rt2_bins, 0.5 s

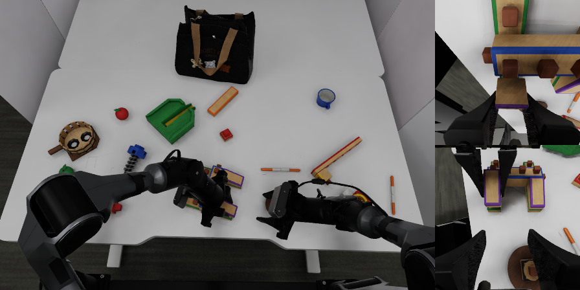R 202 -128 75, 20 67 -71, 96 -28 1, 59. L 204 -26 55, -11 -43 -89, 96 -28 1, 31. Camera -3 -9 848, 44 1 -90, 3 -100 0

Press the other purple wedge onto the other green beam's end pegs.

0 129 127 128 128 128 128 105 127 133 120 101 142 127 255
